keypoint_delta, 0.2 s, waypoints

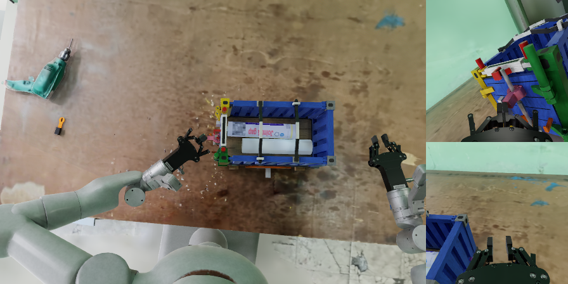R 441 892 108, -14 26 95, 99 2 14, 20. L -30 993 130, 78 -8 62, 59 41 -70, 0. Camera 1150, 0 99 12, 100 0 0

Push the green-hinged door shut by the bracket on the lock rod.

R500500500504500501495499500 L502499500500500500500500500
